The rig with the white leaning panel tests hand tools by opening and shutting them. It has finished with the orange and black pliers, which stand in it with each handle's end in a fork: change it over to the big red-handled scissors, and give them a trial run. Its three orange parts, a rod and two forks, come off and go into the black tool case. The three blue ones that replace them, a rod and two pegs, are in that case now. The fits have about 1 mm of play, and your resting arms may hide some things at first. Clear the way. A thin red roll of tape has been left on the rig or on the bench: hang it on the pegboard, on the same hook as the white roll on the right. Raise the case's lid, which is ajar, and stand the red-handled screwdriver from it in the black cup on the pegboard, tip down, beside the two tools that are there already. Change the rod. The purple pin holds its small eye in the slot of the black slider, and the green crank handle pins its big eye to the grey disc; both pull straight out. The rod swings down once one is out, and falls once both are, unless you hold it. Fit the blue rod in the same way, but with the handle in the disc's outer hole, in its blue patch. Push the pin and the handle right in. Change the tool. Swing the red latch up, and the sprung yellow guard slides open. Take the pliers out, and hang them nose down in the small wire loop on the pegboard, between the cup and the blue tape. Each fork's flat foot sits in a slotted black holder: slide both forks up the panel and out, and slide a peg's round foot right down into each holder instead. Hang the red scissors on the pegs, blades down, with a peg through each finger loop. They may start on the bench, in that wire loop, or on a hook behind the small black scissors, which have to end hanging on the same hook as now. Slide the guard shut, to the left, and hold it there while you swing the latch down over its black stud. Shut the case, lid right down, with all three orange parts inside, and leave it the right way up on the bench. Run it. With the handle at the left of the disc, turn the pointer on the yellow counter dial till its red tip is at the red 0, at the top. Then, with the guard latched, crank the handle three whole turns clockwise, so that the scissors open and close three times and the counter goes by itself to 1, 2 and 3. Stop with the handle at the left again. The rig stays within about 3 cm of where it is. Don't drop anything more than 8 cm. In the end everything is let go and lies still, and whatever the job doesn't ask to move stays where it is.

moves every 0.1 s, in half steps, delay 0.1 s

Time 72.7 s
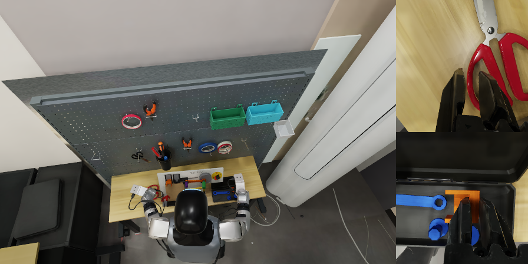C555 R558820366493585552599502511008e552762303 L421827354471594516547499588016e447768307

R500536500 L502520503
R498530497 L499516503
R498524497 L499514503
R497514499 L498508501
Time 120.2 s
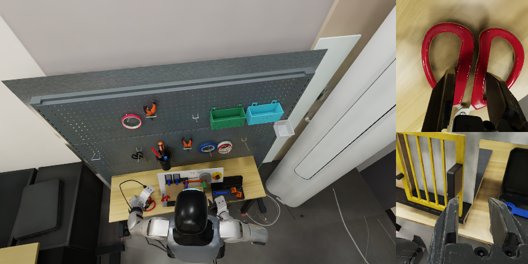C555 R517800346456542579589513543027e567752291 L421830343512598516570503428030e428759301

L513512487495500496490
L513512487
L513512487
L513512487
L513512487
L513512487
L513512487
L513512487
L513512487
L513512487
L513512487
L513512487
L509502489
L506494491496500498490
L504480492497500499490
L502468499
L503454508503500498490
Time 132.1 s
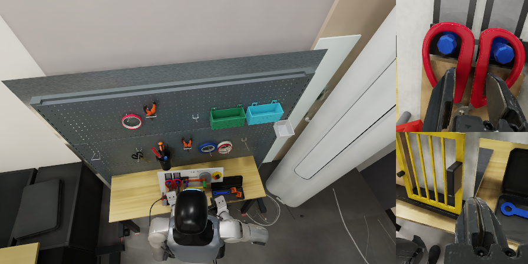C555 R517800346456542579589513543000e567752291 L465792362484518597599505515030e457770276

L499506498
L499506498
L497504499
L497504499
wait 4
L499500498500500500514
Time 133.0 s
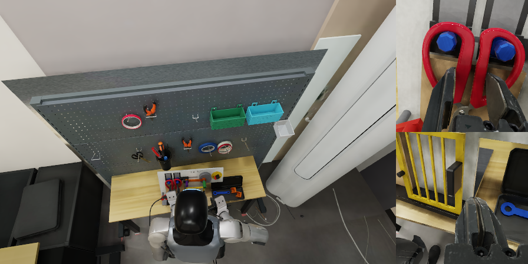C555 R517800346456542579589513543000e567752291 L465792362484519597599505515030e457770276

L500500500500500500511
L500500500500500500507
hold
L502496489
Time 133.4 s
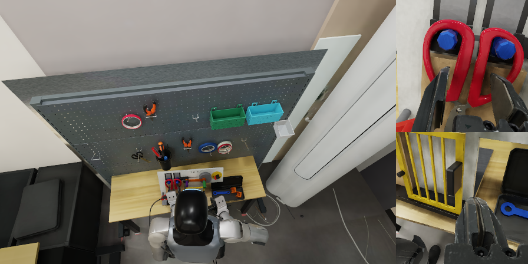C555 R517800346456542579589513543000e567752291 L465793362484519597599505515040e457770276

L504492478
L494490456508518519500
L485488442516538535500
L477494429519560557500
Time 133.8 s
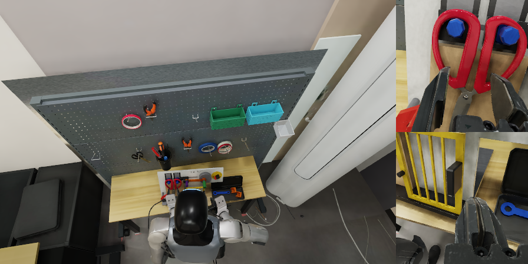C555 R517800346456542579589513543000e567752291 L463794356487519597599511511040e454767272

L472502422516570567500
L464508432511566567500
L460514445511558563500
L464520464506546552500
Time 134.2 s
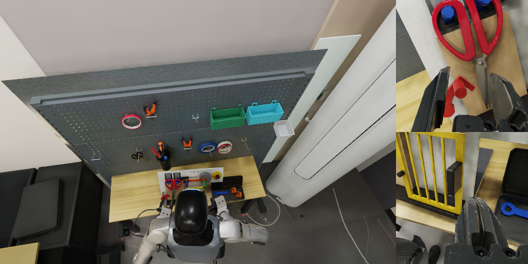C555 R517800346456542579589513543000e567752291 L458795344521513597585547475040e438760268

L466528475501538545500
L473522489498526530500
L478518493498518523500
L486508497501508512500
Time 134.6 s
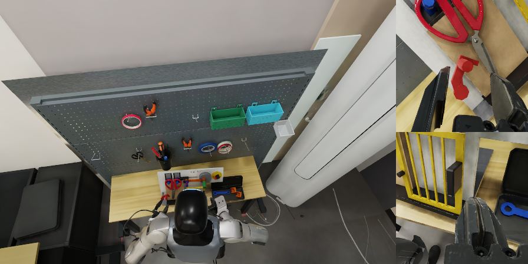C555 R517800346456542579589513543000e567752291 L454799340538519590565564459040e431757272

L489502498500504507500
L490498499
L491498501
L491498501
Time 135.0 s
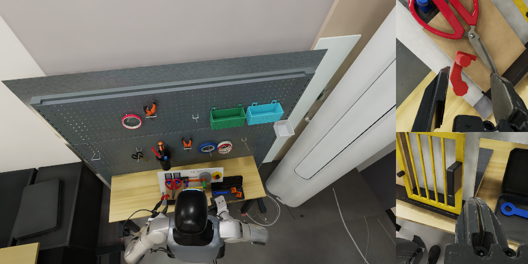C555 R517800346456542579589513543000e567752291 L453800339540521589561566457040e430756273

L491498501
L491498501
L491498501
L491498501
L491498501
L491498501
L491498501
L493498500
L493498500
L493498500
L494500502
L496500501
L494500499
L494498499
L493498500
L494498502
L494498502
L496498501
R494504509 L495498511502500503490
R488510518500502500500 L498498518504500502490
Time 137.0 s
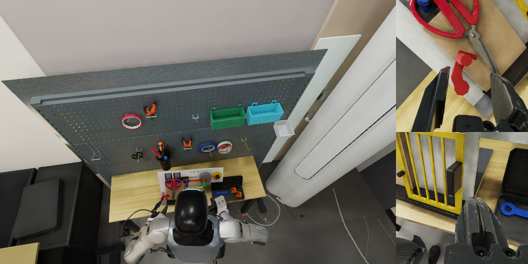C555 R517800346456542579589513543000e567753291 L453800339540521589561566457038e430756273

R476522536500506500500 L502502532502500503494
R468530546502508499500 L507508539
R450524533 L508510533
R438516515 L505508526
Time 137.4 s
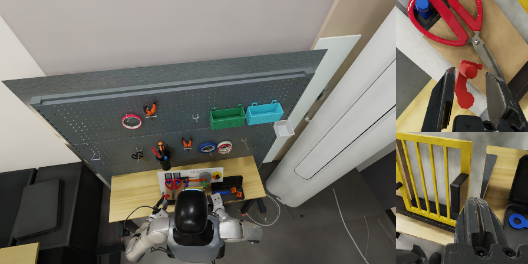C555 R512803352457540581590514541000e562757294 L455800345541520589560568457031e431758276

R422506499 L499506513
R410502491 L496504505
R405500487 L495500503
R405500487 L495500503
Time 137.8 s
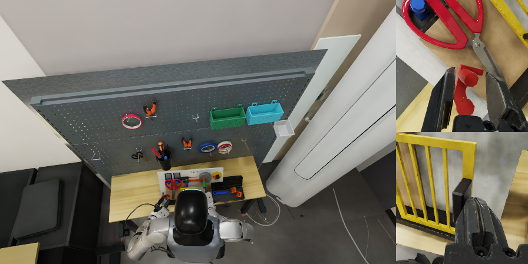C555 R500805353461541582592512537000e553763296 L455801347541521589560568457031e431760277

R412500487500494500500 L495500503
R419498487500494500500 L495498503
R430498489501494502500 L495498503
R437498489501494502500 L494498502
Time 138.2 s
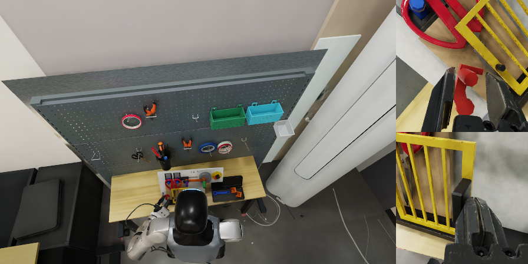C555 R488805352462542583592512537000e544766297 L455801347541521589559568457031e431760277

R449496488501494502500 L494498502
R457496490500494500500 L495498503
R467496491500494500500 L495498503
R474496491501492502500 L494498502
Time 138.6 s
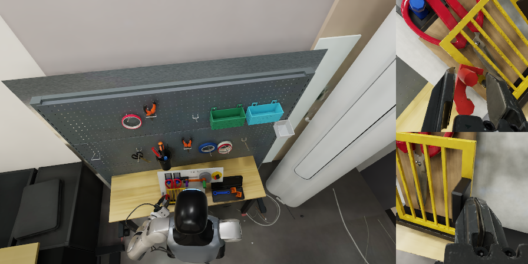C555 R482805352462542583592511537000e539767298 L455801347541521589560568457031e431760277

R480494492501494502500 L494498502
R480492492501494504500 L495498503
R480492492501494504500 L495498503
R480492492501494504500 L494498502
R480492492501494504500 L494498502
R480492492501494504500 L495498503
R480492492501494504500 L495498503
R481492493501494504500 L494498502
R483492492501494504500 L494498502
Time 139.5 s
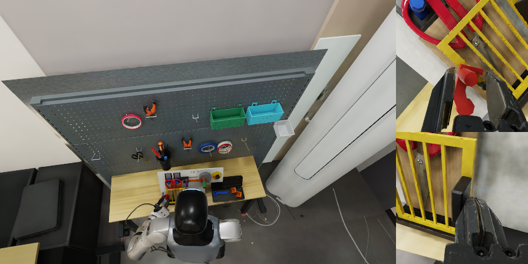C555 R482806352463542583592510537000e538767298 L455801347541521589560568457031e431760277

R484494494501494504500 L494498502
R484494494501494504500 L495498503
R484494494501494504500 L495498503
R484494494499494503500 L496498501
R484494494499494503500 L496498501
R484494494499494503500 L497498502
R484494494501494504500 L497498502
R484494494501494504500 L497498502
R484494494501494504500 L497498502
R484494494 L497498502
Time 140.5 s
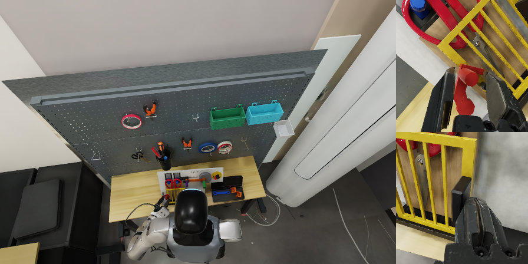C555 R482806352462542583592510537000e538767298 L455801347540521589560568457031e431760277

R484494494 L500504500
R486494493 L506508498
R484494494 L513518494502498499500
R484494494 L519520492
R484494494 L518526491
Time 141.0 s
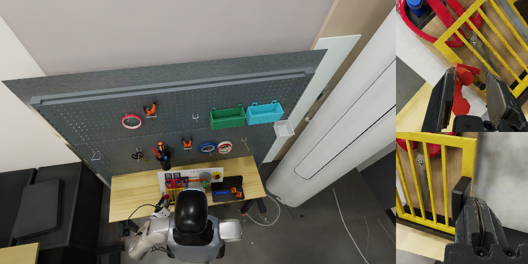C555 R482806352462542583592510537000e538767298 L456803347539520590562567459031e433761277

R484494494 L515528487
R486494493 L513528487
R484494494 L511524488
R484494494 L507514493
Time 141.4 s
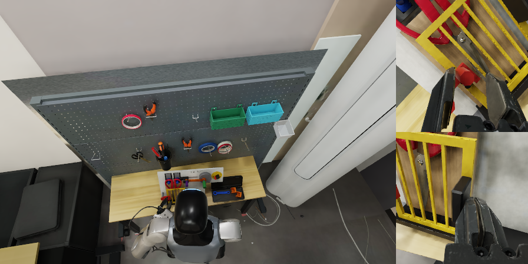C555 R482806352462542583592510537000e538767298 L459806346538519590562567460031e435763279

R486494493 L506510494
R486494493 L503508493
R484494494 L503508493
R484494494 L504508495
R484494494 L504508495
R486494493 L504508495
R484494494 L504508495
R484494494 L504508495
R486494493 L504508495
R486494493 L504508495
R484494494 L504508495
R484494494 L502508496
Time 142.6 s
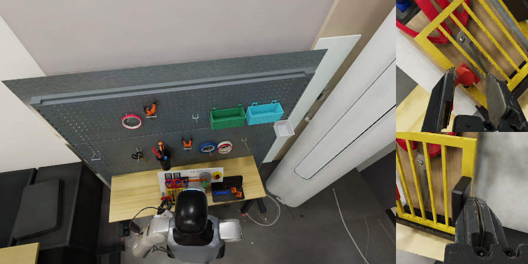C555 R482806352462542583592510537000e538767298 L459807346538518591562568461031e436763279

R486494493 L501506497
R484494494 L501506497
R484494494 L501506497
R484494494 L501506497
